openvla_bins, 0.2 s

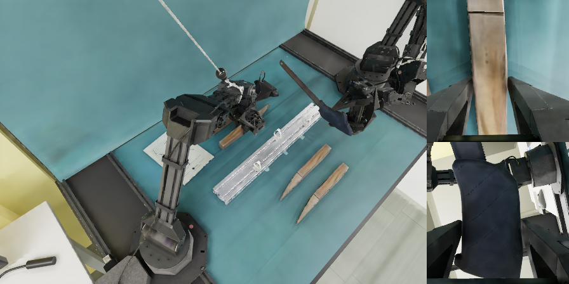R 332 -71 757, -95 28 -14, 12 74 67, 47. L 99 -47 965, 6 52 85, 67 61 -42, 27. Camera 792, 0 -56 -83

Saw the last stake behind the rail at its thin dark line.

128 128 128 128 128 128 13 128 128 128 128 128 128 0
